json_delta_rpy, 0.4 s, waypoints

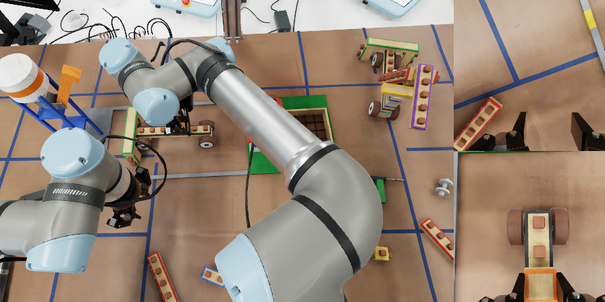R 610 147 82, 1 -23 -97, -100 -3 0, 31. L 358 221 149, 0 0 -100, 93 -36 0, 47. Camera 192 -19 828, 41 5 -91, 0 -100 -5

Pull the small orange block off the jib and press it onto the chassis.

{"right": {"position": {"x": 0.1, "y": 0.0, "z": -5.1}, "rotation": {"roll": 1.0, "pitch": 0.1, "yaw": 0.0}, "grip": 0.00}, "left": {"position": {"x": -0.2, "y": 0.1, "z": 0.1}}}
